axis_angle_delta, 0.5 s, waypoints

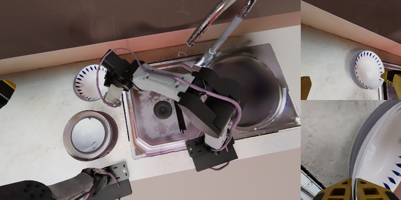R 357 103 63, 24 51 -83, 38 73 56, 4. L 353 388 250, 69 -39 -60, -2 -85 53, 94. Camera 98 3 699, 22 -7 -97, -29 -96 0

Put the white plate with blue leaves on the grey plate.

right position: 0.6 1.1 0.0; rotation: 0.85 -0.50 0.14 4.9; gripper: 0.0
left position: -0.7 0.4 -2.3; rotation: 0.18 0.95 -0.24 8.6
